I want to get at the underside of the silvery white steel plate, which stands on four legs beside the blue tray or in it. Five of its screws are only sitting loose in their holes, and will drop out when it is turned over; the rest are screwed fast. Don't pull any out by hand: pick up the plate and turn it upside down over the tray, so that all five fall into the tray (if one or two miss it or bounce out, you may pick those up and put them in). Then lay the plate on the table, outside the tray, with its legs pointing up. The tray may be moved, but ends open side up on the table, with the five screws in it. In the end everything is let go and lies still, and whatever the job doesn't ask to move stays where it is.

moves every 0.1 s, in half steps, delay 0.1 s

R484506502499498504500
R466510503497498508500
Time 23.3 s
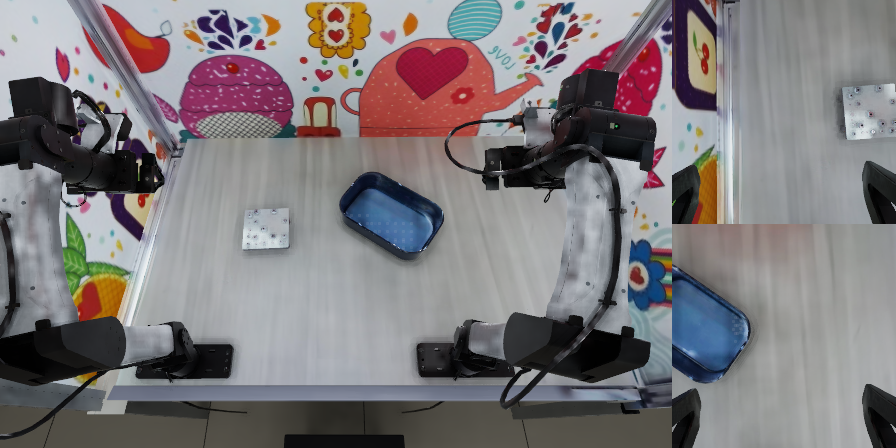C561 R581637350502589546600498500098 L409637351501589546600499499098

R434522507492496517500
R408528509489496524500
R379540513486496532500
R359546516485496538500
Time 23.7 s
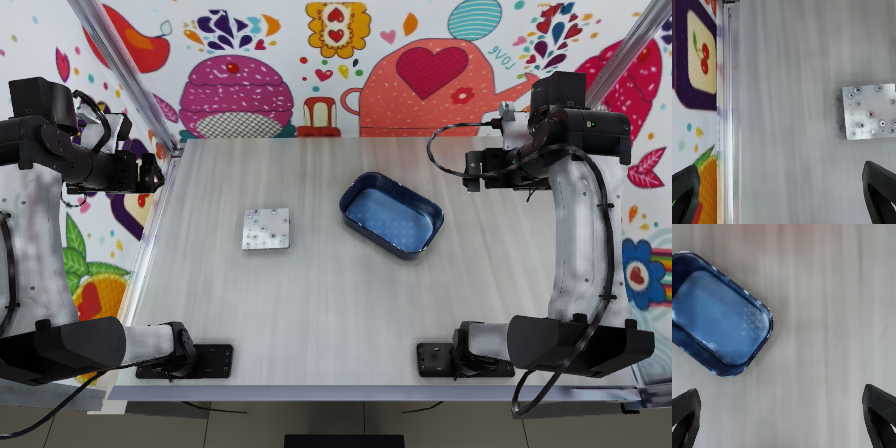C561 R570641351494591541600504505098 L409637351501589546600499499098

R347550518484498543500
R340552515482498545500
R340554513478500546500
R340554509476500544500
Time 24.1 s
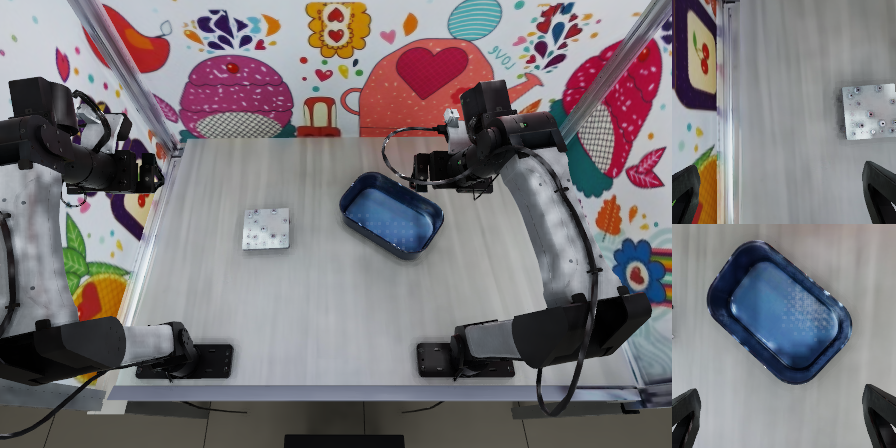C561 R546650355475590534597523511098 L409637351501589546600499499098

R339556507474498544500
R341558504474498544500
R342560500472496544500
R344562498470494545500
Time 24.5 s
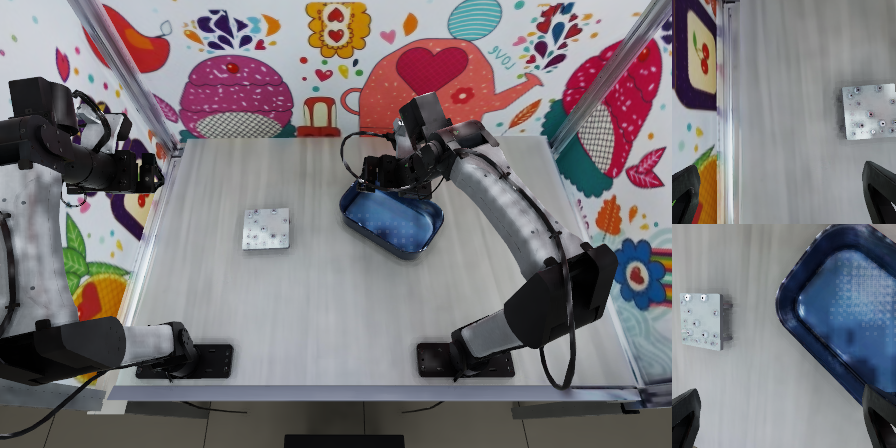C561 R520660359455586526589543512098 L409637351501589546600499499098

R346566496468492545500
R348568495466490547500
R353572491464488548500
R361574488464488548500
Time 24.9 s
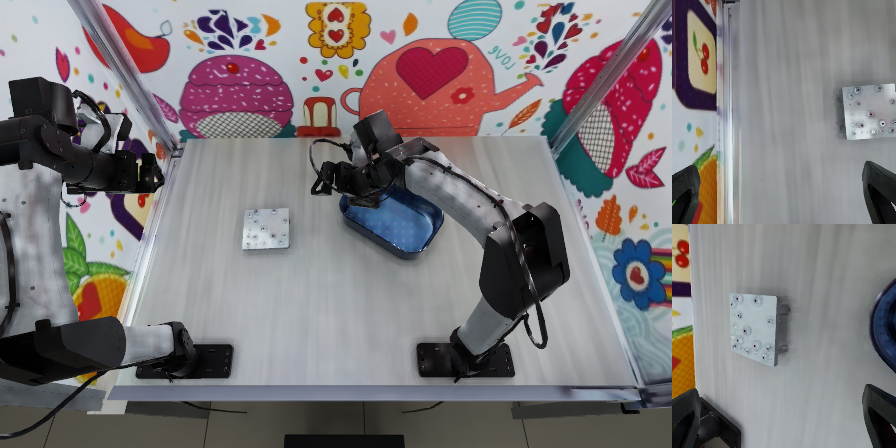C561 R494672363435574516576564512098 L409637351501589546600499499098

R384568482464486544500
R404562479463486540500
R432544479470488531500
R452532477475490524500
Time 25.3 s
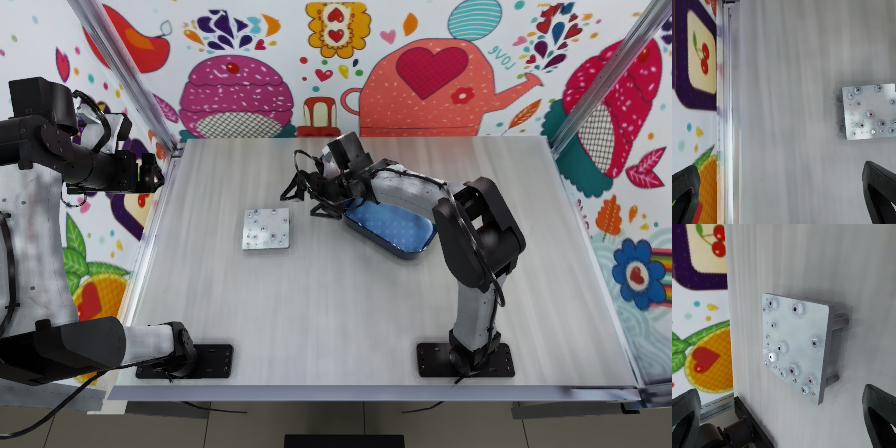C561 R476684364419559504559580507098 L409637351501589546600499499098

R473514478482492515500
R483504482487492510500
R490500485491494505500
R490500489495494505500
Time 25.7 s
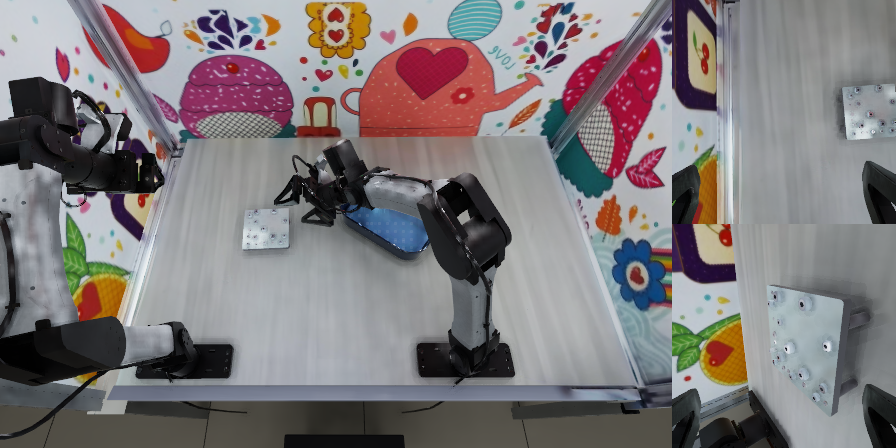C561 R472687363415553498553585502098 L409637351501589546600499499098

R491500491497496505500
R491500493497496505500
R493500493
R495500495
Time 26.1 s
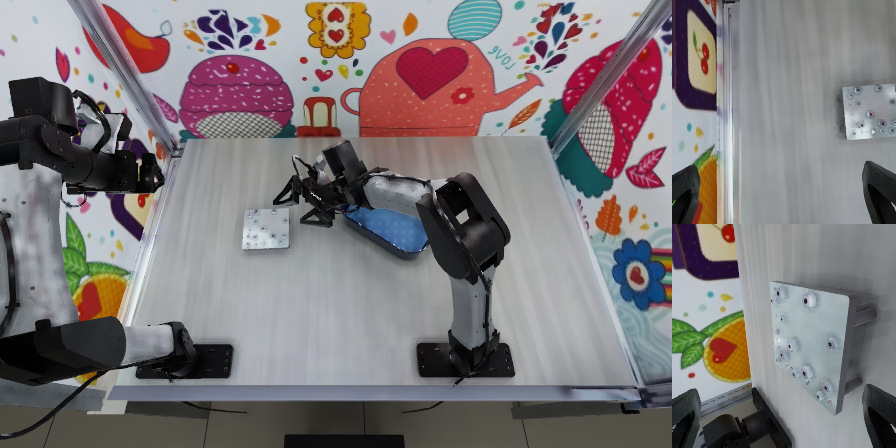C561 R472687362415552497552586501098 L409637351501589546600499499098

R497500496
hold
hold
hold
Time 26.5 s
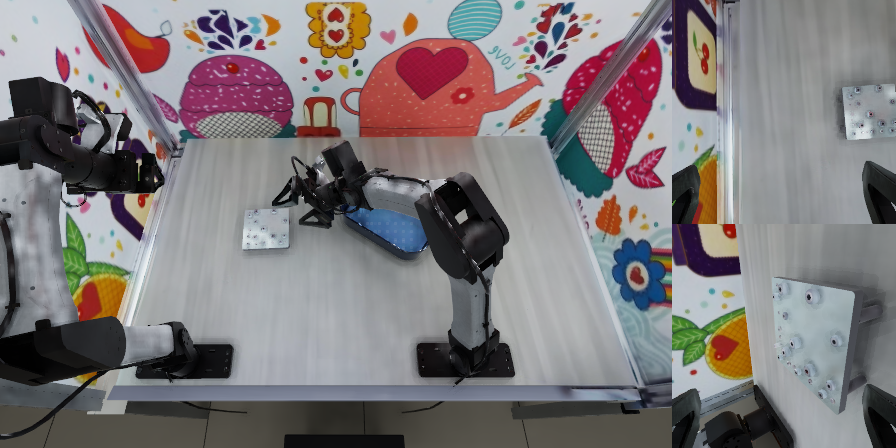C561 R471686362414551495551586501098 L409637351501589546600499499098

hold
R495522497
R491542491500498498500
R482558484
R474562486
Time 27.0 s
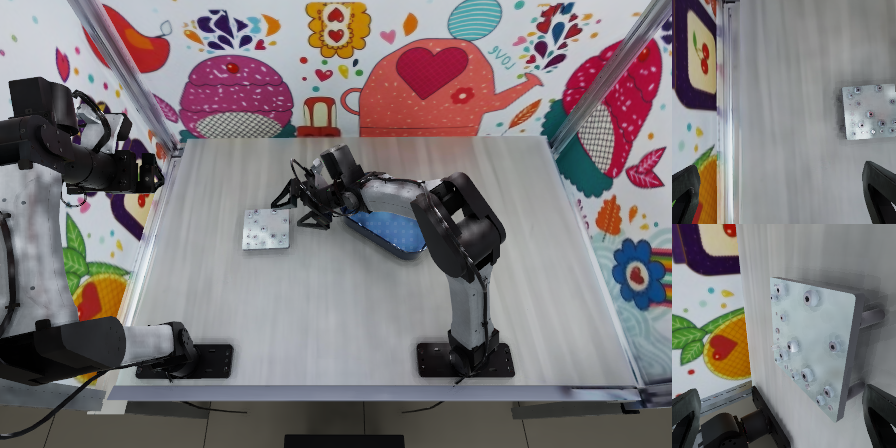C561 R470690361414550495550587502098 L409637351501589546600499499098

R468544490
R469528496
R468512503
R465500509
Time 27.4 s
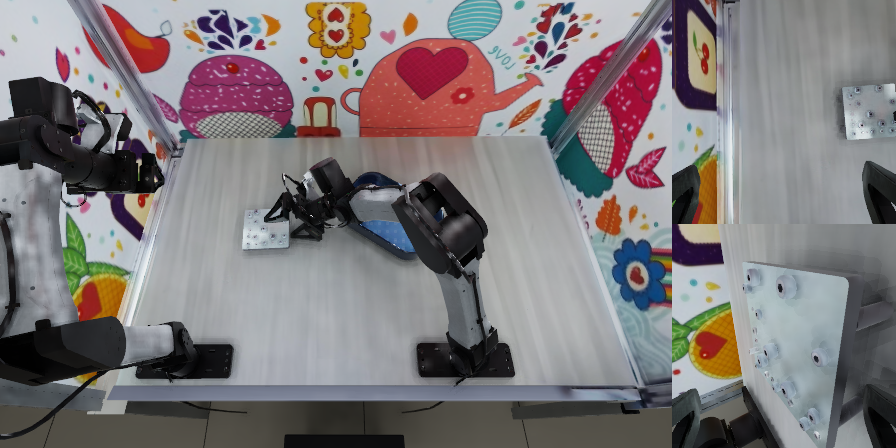C561 R465697357414551492551586501098 L409637351501589546600499499098

R474492516506504499500
R481482523508504503500
R488478526508506503500
R490480526508506503500
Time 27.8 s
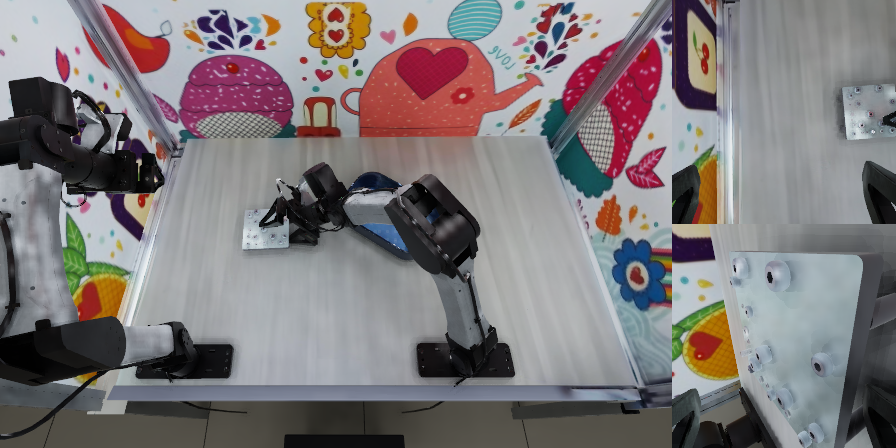C561 R462699355415552491552585500098 L409637351501589546600499499098

R492482525508506501500
R491482523508504501500
R493486519506504501500
R497492510
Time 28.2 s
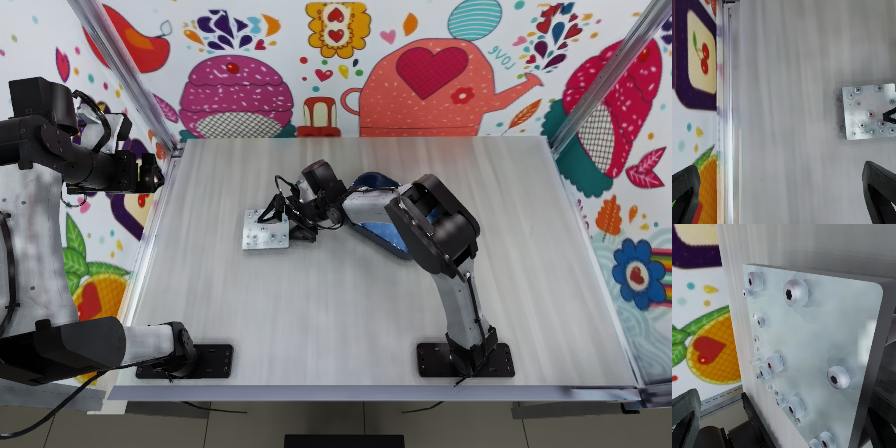C561 R461698357415552493552586501098 L409637351501589546600499499098

R501498504
hold
hold
hold
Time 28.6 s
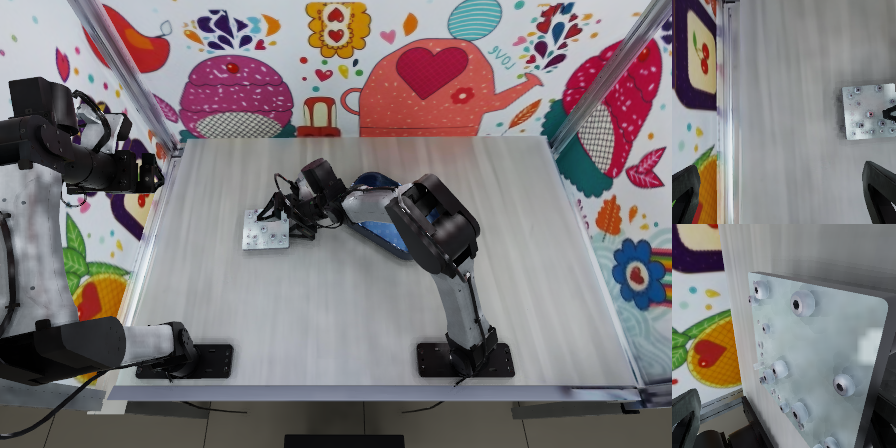C561 R461697358415552495552586502098 L409637351501589546600499499098

R500496500500500500483
R500496500500500500483
R500494500500500500475
R498492500500498502483
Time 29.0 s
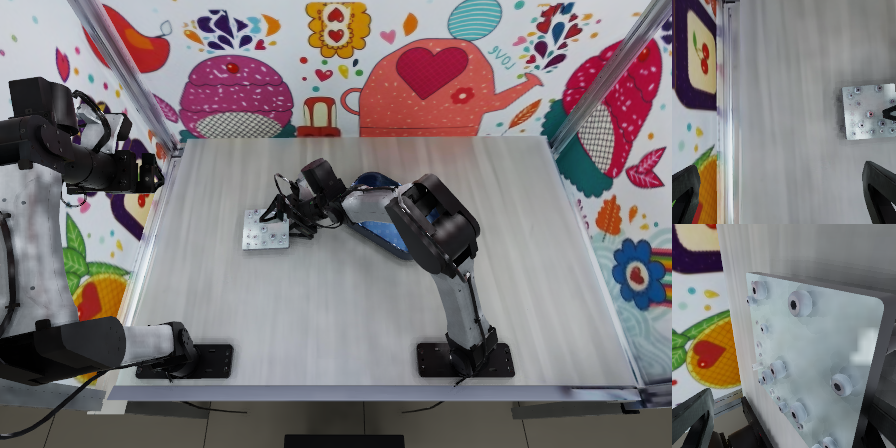C561 R461698358415553495553585501078 L409637351501589546600499499098

R496488501501498504476
R496486501501498504483
R494484501501498504476
R494482501501498504483
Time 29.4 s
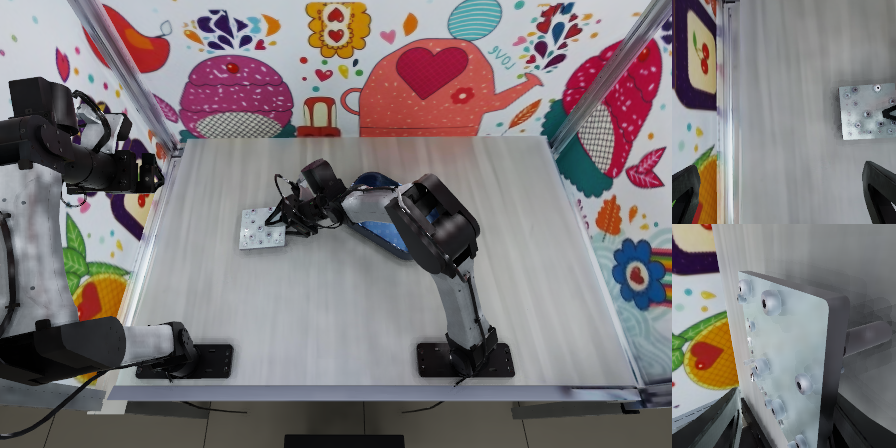C561 R461698358416553495553585501050 L409637351501589546600499499098

R494480501501498506476
R492480501503498506483
R492480501503496506475
R492478501503496506482
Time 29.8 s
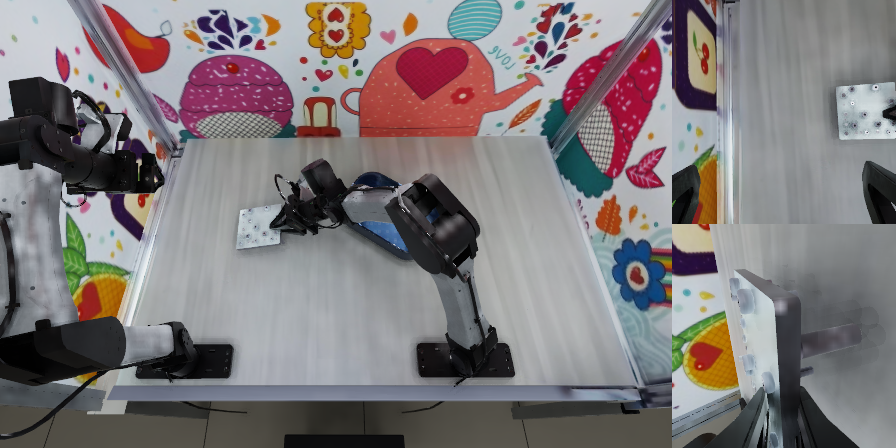C561 R461698358415553495553585501016 L409637351501589546600499499098

R500472498501498506487
R512476496498502502491
R518448497498502514491
R522418497498502527491
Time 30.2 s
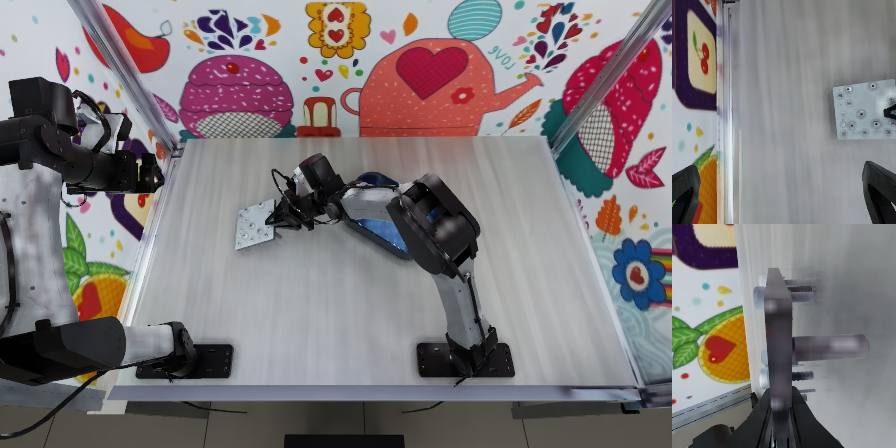C561 R459693359413549493549587503010 L409637351501589546600499499098

R532400495495502539492
R536380497495498551492
R525382492498494543492
R511398480498488531492
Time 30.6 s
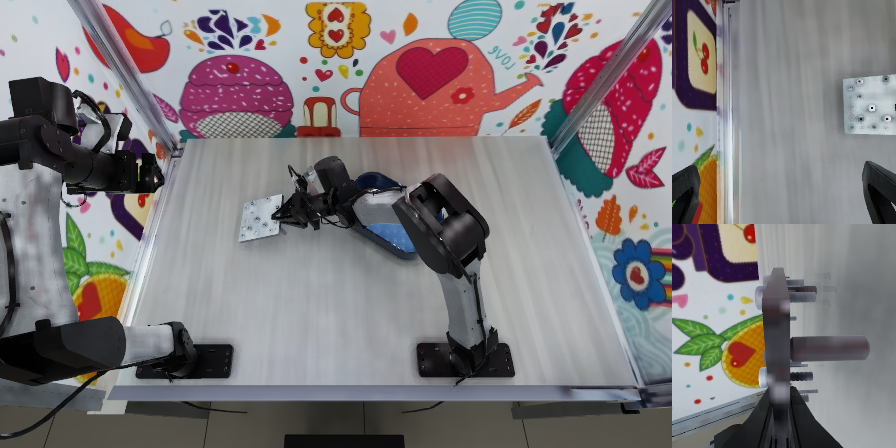C561 R463691361408539499539592499009 L409637351501589546600499499098

R502416473503486520492
R501426476507486517492
R501426478508486517492
R501426480510488517492
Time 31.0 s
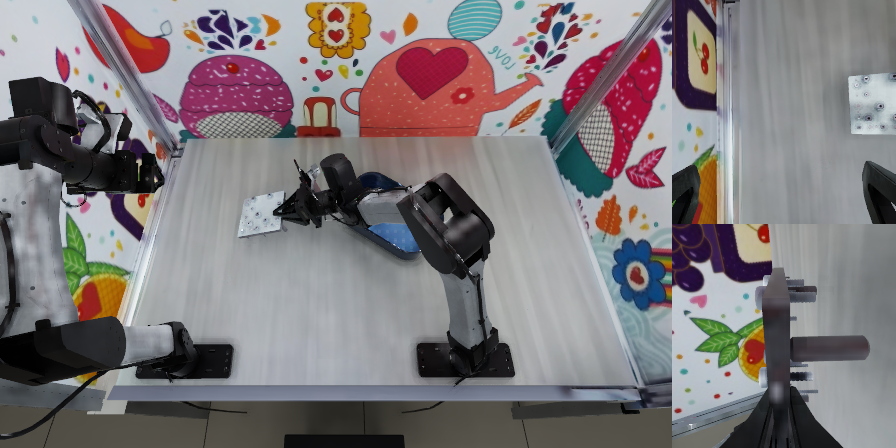C561 R464687361406533498533594494009 L409637351501589546600499499098

R499432482510488515492
R500448488510492511492
R499472494505494507492
R500496500
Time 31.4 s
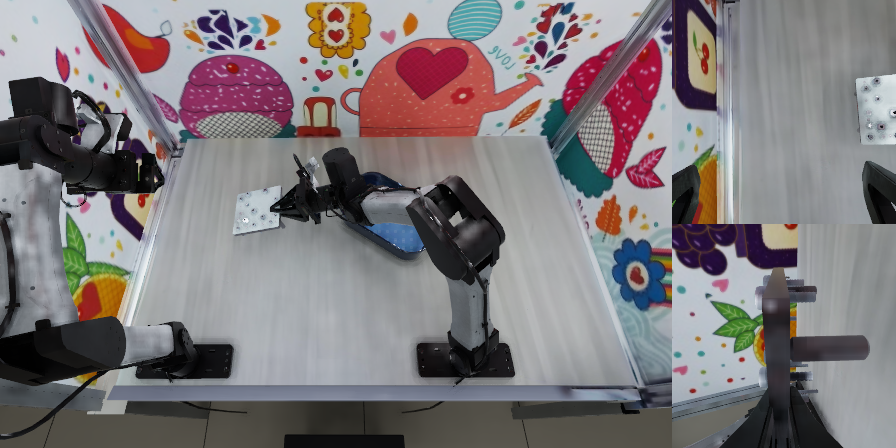C561 R464678359404526494527596499009 L409637351501589546600499499098

R500508502
R501508506
R501508506
R501508506
R519510507500508498492
R536512509500512500492
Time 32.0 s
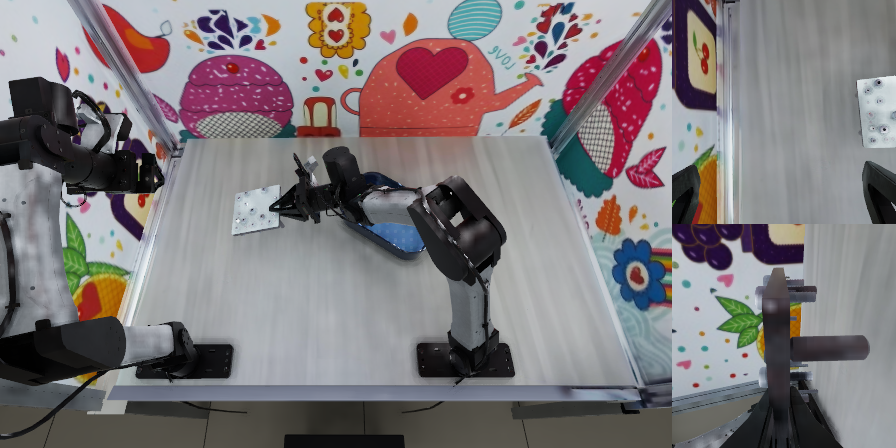C561 R464677358403525493525597500009 L409637351501589546600499499098

R570520510498520500492
R591518513498526502492
R620512517500534502492
R636510519499540504492
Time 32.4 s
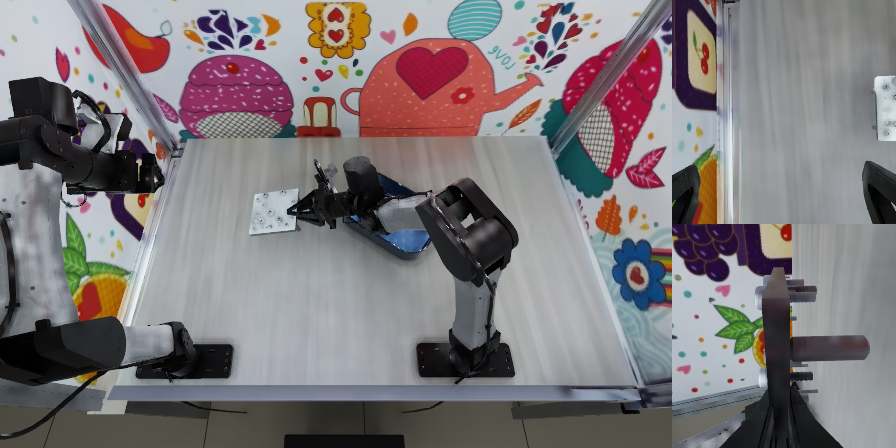C561 R476681359403524502524597498009 L409637351501589546600499499098

R648498519499542504492
R650486521496544503492
R650478519499544504492
R648472519501542506492
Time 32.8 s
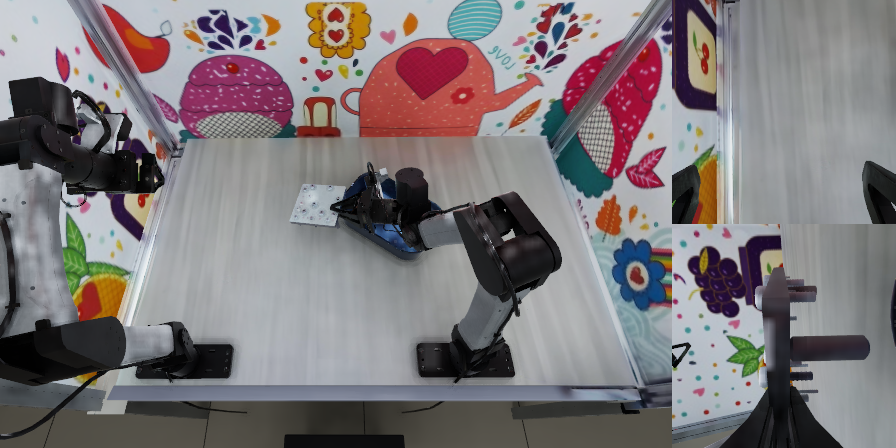C561 R501681362406522525521598493009 L409637351501589546600499499098

R648486515501540506492
R647498513501540504492
R639514509514534496492
R632522507526528486492
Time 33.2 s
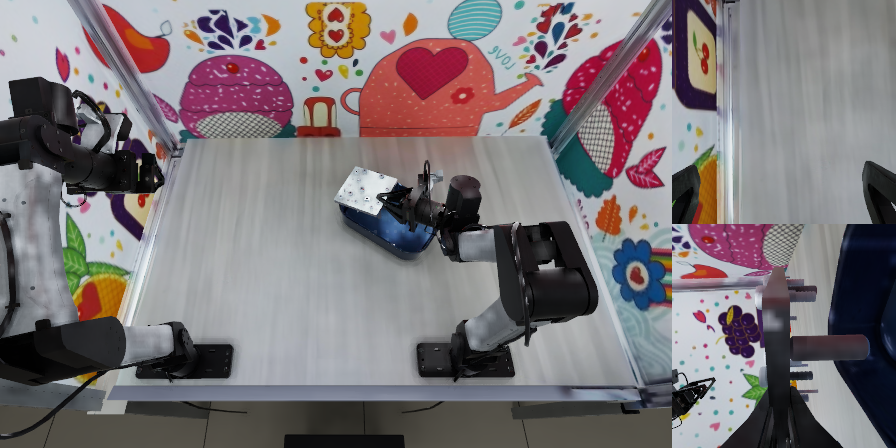C561 R528677367415518550516598492009 L409637351501589546600499499098

R594524505554512466492
R557524502573498447492
R522524499587486431492
R505532495590480425492
